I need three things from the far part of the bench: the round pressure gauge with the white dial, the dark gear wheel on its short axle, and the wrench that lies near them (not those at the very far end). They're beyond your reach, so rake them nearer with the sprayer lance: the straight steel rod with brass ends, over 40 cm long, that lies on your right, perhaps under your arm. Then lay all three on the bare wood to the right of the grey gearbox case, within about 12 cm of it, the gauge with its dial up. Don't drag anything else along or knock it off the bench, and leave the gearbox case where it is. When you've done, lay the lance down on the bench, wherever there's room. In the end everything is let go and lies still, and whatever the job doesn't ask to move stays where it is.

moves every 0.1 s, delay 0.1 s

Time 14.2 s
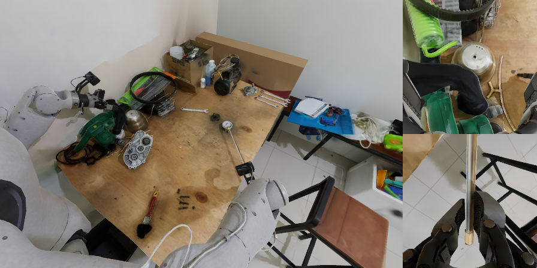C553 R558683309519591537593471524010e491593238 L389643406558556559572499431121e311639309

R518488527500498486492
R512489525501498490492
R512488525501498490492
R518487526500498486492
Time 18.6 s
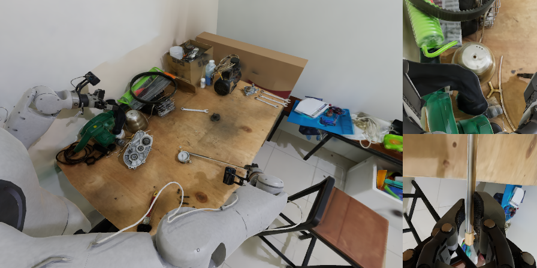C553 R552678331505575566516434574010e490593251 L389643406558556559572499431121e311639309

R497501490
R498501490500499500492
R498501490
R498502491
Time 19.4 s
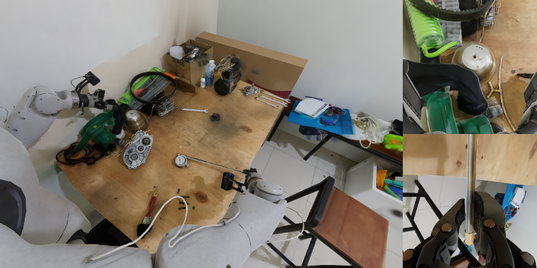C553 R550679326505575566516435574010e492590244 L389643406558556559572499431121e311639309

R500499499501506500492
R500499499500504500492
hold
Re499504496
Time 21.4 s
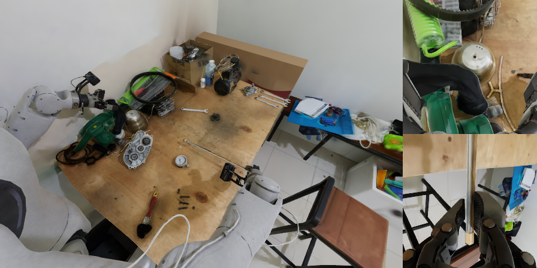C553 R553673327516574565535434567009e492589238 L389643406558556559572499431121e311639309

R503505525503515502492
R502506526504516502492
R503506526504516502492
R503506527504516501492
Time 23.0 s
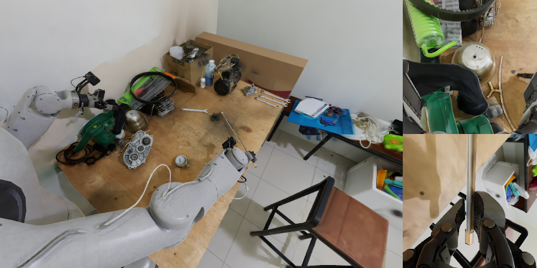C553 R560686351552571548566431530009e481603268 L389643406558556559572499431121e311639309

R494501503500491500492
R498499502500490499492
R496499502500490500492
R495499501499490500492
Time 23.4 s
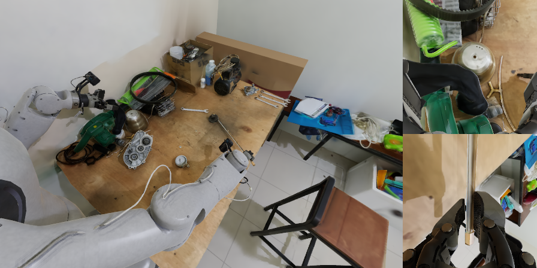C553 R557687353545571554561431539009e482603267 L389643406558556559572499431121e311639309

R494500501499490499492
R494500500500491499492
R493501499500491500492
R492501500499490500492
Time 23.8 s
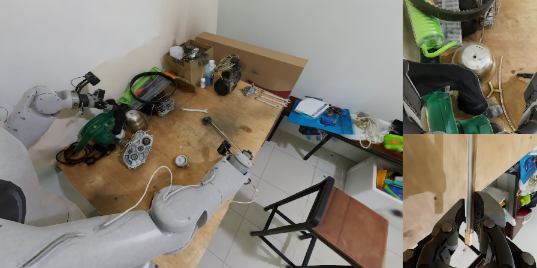C553 R555686353537570560555431547010e483602266 L389643406558556559572499431121e311639309

R492501499499490500492
R492501498499491499492
R493501496499491499492
R492501497499490500492
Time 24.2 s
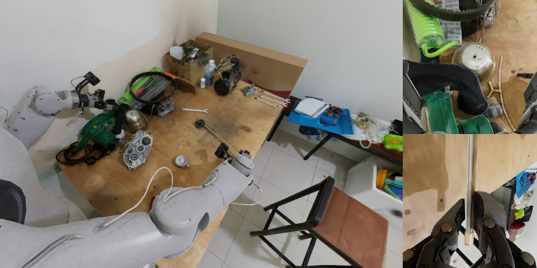C553 R551686353529570565548431554010e484601264 L389643406558556559572499431121e311639309

R492502497499491500492
R492502496499491499492
R491502495499491499492
R491502494499491499492
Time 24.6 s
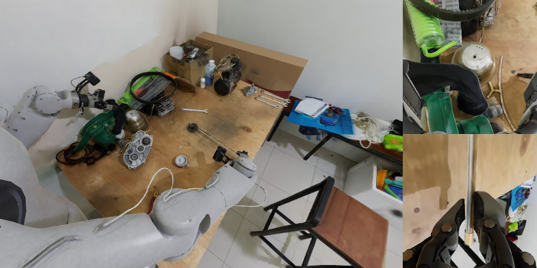C553 R548686353520571568541431560010e485601263 L389643406558556559572499431121e311639309

R491501494499491500492
R491502494499491500492
R492502494500491499492
R493502492499492499492
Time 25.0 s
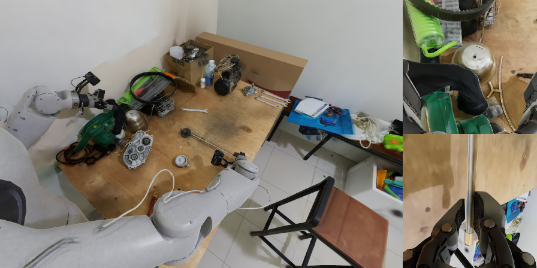C553 R543686351511570570533431564010e485600262 L389643406558556559572499431121e311639309

R493502491499492500492
R492501492499491500491
R492502491499492499492
R492502490499492499492e501502493
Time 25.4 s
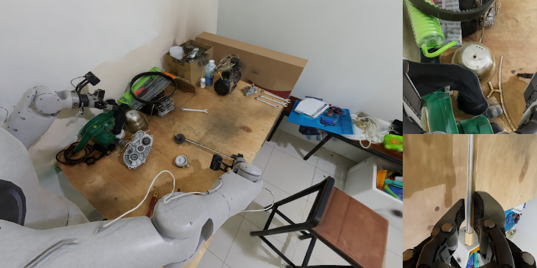C553 R540686349503570571525431568010e486600261 L389643406558556559572499431121e311639309

R492502489499492499492
R494502491500494500491
R495502492500495500491
R496503492499497500491
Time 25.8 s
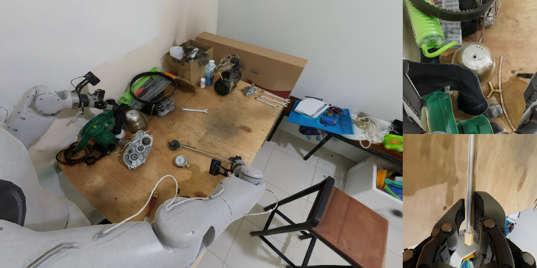C553 R537686346496570571518430570010e487600258 L389643406558556559572499431121e311639309

R497503491
R496502492499497500492
R497502492499497499492
R498502495499501499492
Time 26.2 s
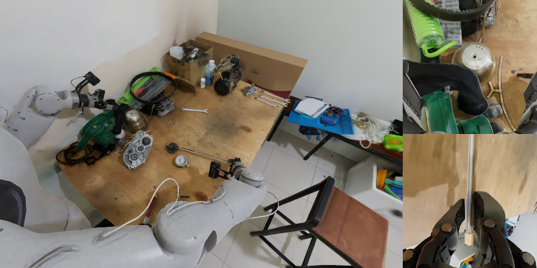C553 R536686343494570571516431570010e487599256 L389643406558556559572499431121e311639309

R499502497499505500492
R499501498500506500491
R499500499500506500492
R499501499500503500492
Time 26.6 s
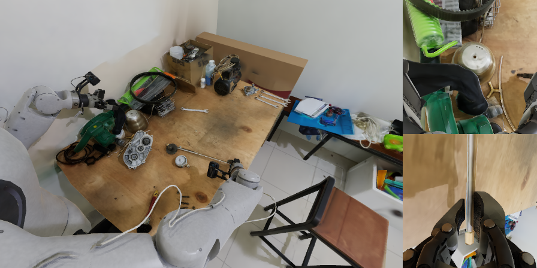C553 R535687343499571571520431570009e489598252 L389643406558556559572499431121e311639309

hold
hold
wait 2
R501499503500502501492
R502499505500504501492
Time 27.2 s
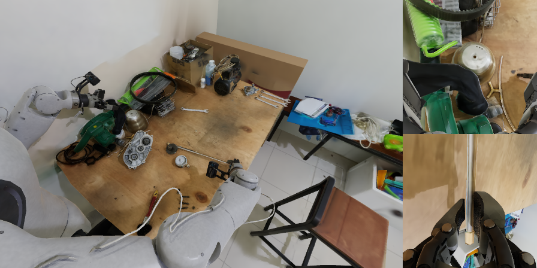C553 R535687342500571571522431569009e489598251 L389643406558556559572499431121e311639309

R502498509501506502492
R501497511501506503492
R500497514501508503492
R502496515502511503492
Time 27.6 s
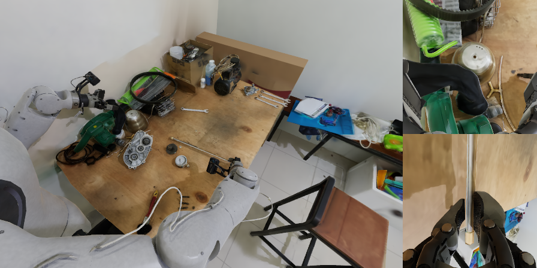C553 R537686345505571571530431566009e489598251 L389643406558556559572499431121e311639309

R500498517502514503492
R500500518501516502492
R497500520500516502492
R497500520500516502492
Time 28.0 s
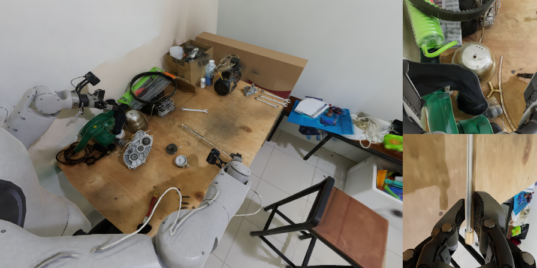C553 R540685351519570569545432557009e488599252 L389643406558556559572499431121e311639309

R497500520501516501492
R498500520501516501492
R497500521501516502492
R498500521501516502492
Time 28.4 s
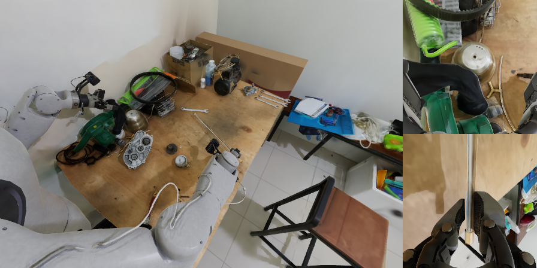C553 R541686357535570562559432544009e486602257 L389643406558556559572499431121e311639309

R499501520500516501492
R499501519500515501492
R497504517501512501492
R498508514501509501492
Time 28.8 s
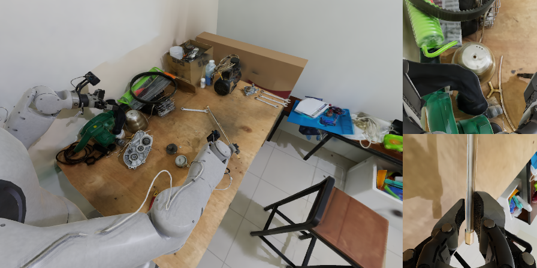C553 R542686363547571552568433529009e481605267 L389643406558556559572499431121e311639309

R498513508500505501492
R498514504
R498513502499500500492
R498512501498500499492
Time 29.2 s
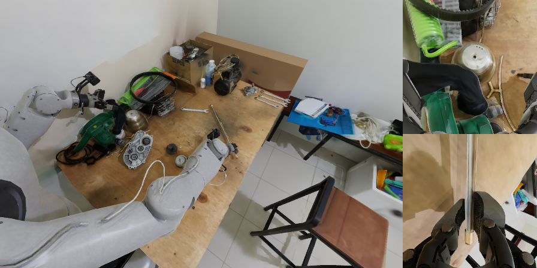C553 R542691365550571549571434524009e476607274 L389643406558556559572499431121e311639309

R500507499498496499492
R503503496499492499492
R509502488499492500492
R513501482498492500492
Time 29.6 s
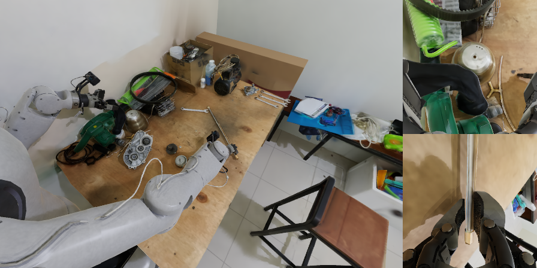C553 R542693365547571552569433529009e475608275 L389643406558556559572499431121e311639309

R512501482498492499492
R511501483499492499492
R507502485499492499492
R505502486498492499492
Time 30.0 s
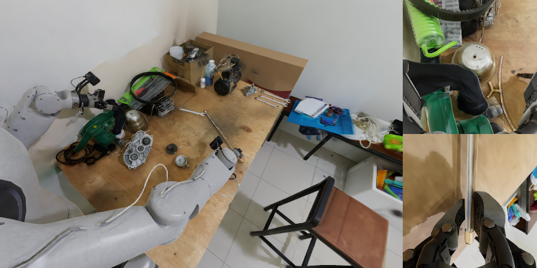C553 R546693360541571557564433537009e479607270 L389643406558556559572499431121e311639309

R501502488498492500492
R499502490499493500492
R496502492499495500492
R495502493499497500492
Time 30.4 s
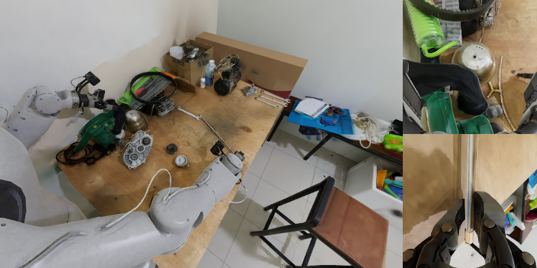C553 R547693356535571561560433544009e481606266 L389643406558556559572499431121e311639309

R494502493
R494502493499498499492
R494503494
R496503495
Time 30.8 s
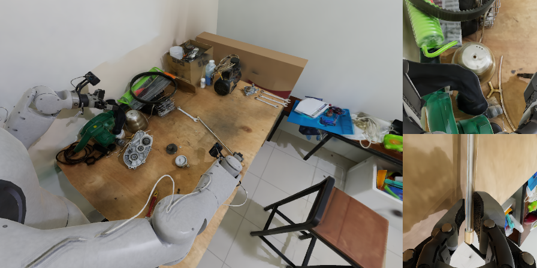C553 R544693354534571561559433545009e483605261 L389643406558556559572499431121e311639309

R497503496
R499503497
R499503498
R499503498
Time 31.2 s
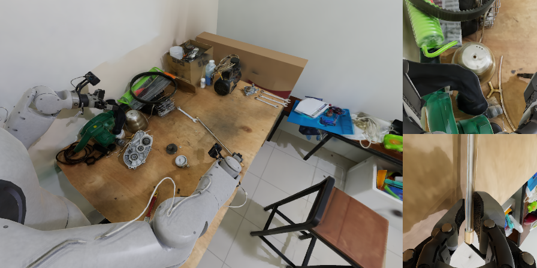C553 R544693353534571562558433546009e484605260 L389643406558556559572499431121e311639309

R499503498
R499503498
R499502498
R499502499
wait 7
R502500500500497500492
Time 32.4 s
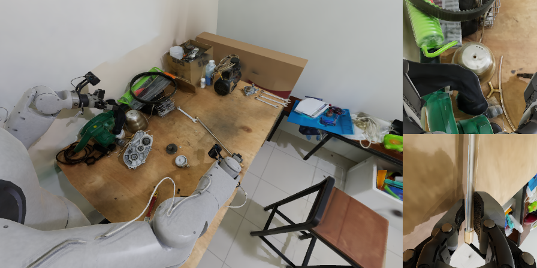C553 R544693353534572561558433546009e484605260 L389643406558556559572499431121e311639309

R503500499500494500492
R505499499500494500492
R506498500500495500491
R505497499500495499491
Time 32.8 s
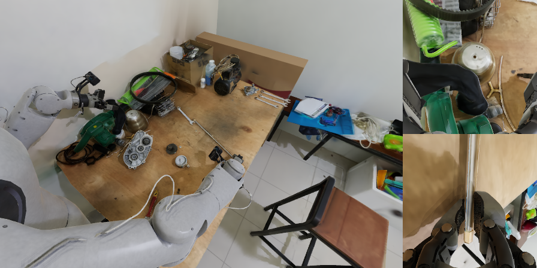C553 R544694352528572563555434551010e483605262 L389643406558556559572499431121e311639309

R504497499501495499491
R503497499
R503497501
R502497502
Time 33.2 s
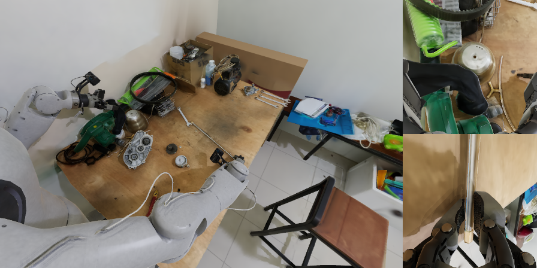C553 R545694351525572564552434554010e483605263 L389643406558556559572499431121e311639309

R502497502
R502497502
R501497502
R501498501
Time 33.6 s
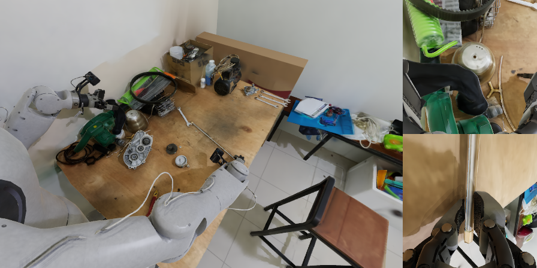C553 R545694351525572564551434554010e483605263 L389643406558556559572499431121e311639309

hold
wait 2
R496499507500501500492
R491498513500503500492
R480499521500503501492
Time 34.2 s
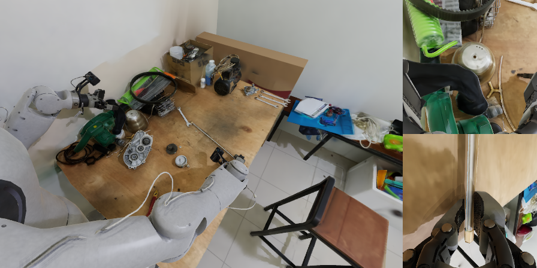C553 R545694352527572564552433553009e483605263 L389643406558556559572499431121e311639309

R471500526500503501492
R468499528501503501492
R466499528
R473499521501501501492
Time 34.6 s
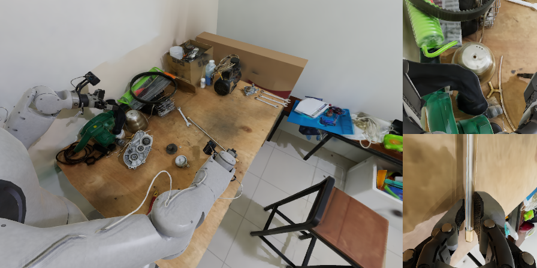C553 R536694361530572562555434551009e482605264 L389643406558556559572499431121e311639309

R474499520501502501492
R471500523501503501492
R473499522
R481499507
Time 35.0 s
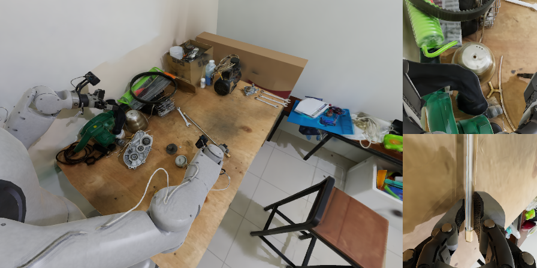C553 R526694368532572561557434549009e481606266 L389643406558556559572499431121e311639309

R490499493500498500492
R499500488500496500492
R506501489500494500492
R512501492499492500492
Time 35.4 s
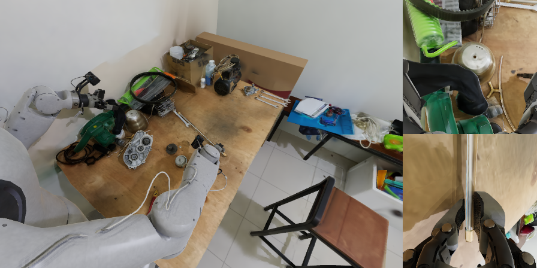C553 R523693367529572563555433551009e482606264 L389643406558556559572499431121e311639309

R516500495499492499492
R513499498500496499492
R508500499500496500492
R507501500499494500492
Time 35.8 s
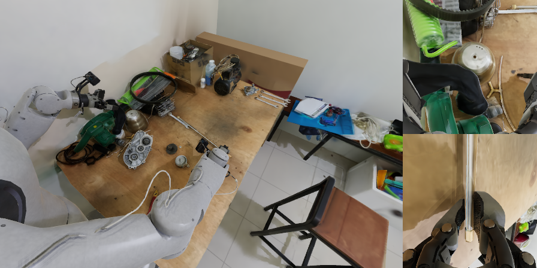C553 R528693365523572565550433556009e482605265 L389643406558556559572499431121e311639309

R509500499499495499492
R506500500
R504501499500497500492
R504501497500496500492
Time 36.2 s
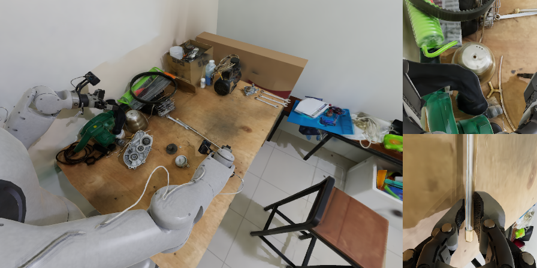C553 R531693365519572567546433559009e481605267 L389643406558556559572499431121e311639309

R506501496499497500492
R505501497499497500492
R503501499
hold
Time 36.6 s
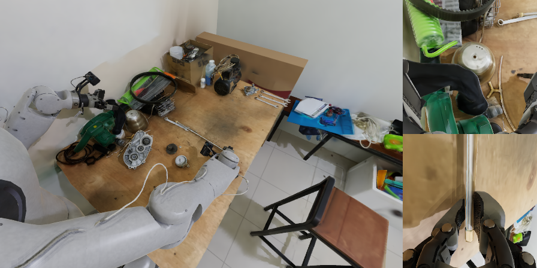C553 R533693364516572567543433561009e480605269 L389643406558556559572499431121e311639309

hold
hold
hold
R498501503
R497501506500501500492
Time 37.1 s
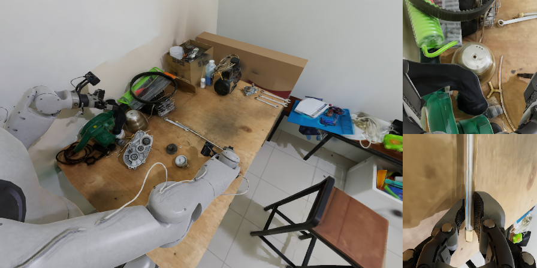C553 R533693364516572567543433561009e480605270 L389643406558556559572499431121e311639309

R496500509501502501492
R495500510501503501492
R495500510
R494499509500501500492
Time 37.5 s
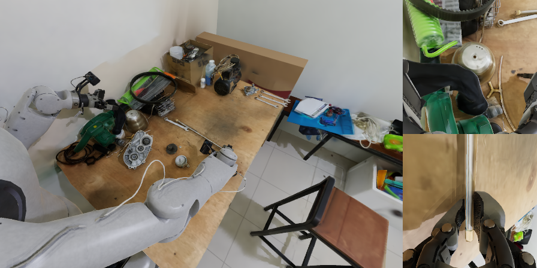C553 R532694367518572567545434560009e478606272 L389643406558556559572499431121e311639309

R495500507
R496500505500501499492
R497500502
R497500500499500499492
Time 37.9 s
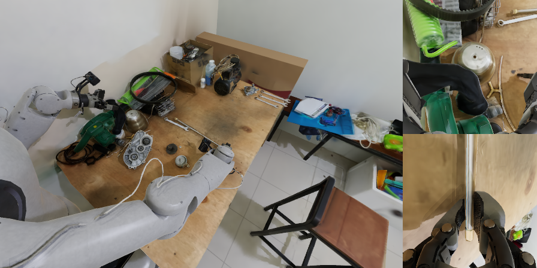C553 R530694369520573566544433560009e478606273 L389643406558556559572499431121e311639309

R501500496499498499492
R502500493499495500492
R505501488499494500492
R508501486500495499492
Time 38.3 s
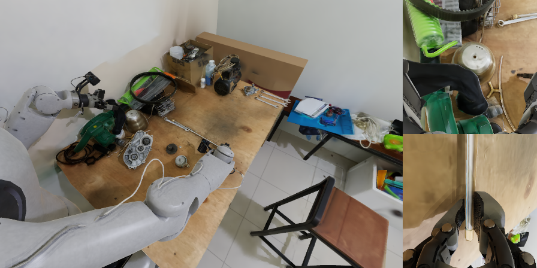C553 R529694368517573566541434563009e479605272 L389643406558556559572499431121e311639309

R509501485500496499492
R508501485499496500492
R508501484499496499492
R509500484500496499492
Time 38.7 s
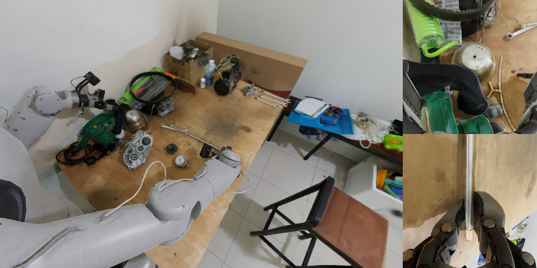C553 R531694363512573567536434565009e480605270 L389643406558556559572499431121e311639309

R507500481500496499492
R506501479
R504501479499498500492
R503501481
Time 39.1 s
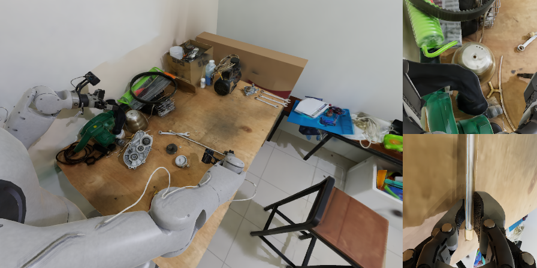C553 R533694357509573568533433567009e483603265 L389643406558556559572499431121e311639309

R502500484
R502500489
R502500491
R501500492
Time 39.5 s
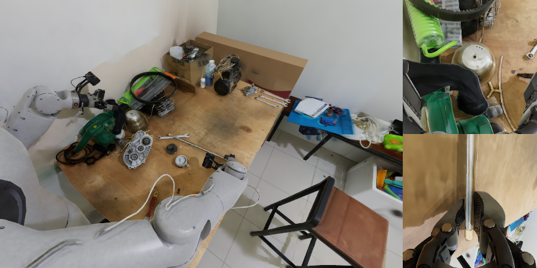C553 R533694352508573568532434568009e485602260 L389643406558556559572499431121e311639309

R501500491
R501501491
R501501491
R501501492
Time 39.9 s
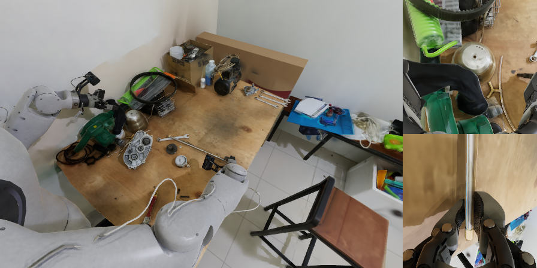C553 R533693349508573568532434568009e486601257 L389643406558556559572499431121e311639309

R501501494
R501501497
R501501498
R501501498
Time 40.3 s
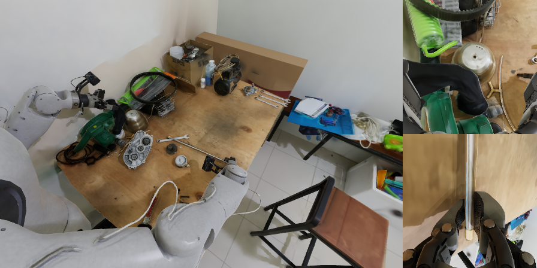C553 R533694348508573568532434568009e487601255 L389643406558556559572499431121e311639309

R501501498
R501501498
R501501498
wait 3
R500496498499501502492
R499492497499502504492
R499490496498506506492
R498490496498509507492
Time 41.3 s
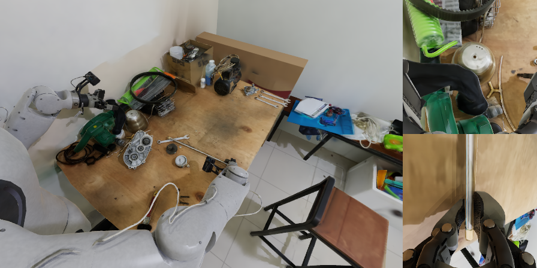C553 R533694345508576565536437569009e488600253 L389643406558556559572499431121e311639309

R496490495497511507492
R495492493495513507492
R494493492495514507492
R494493492495514507492
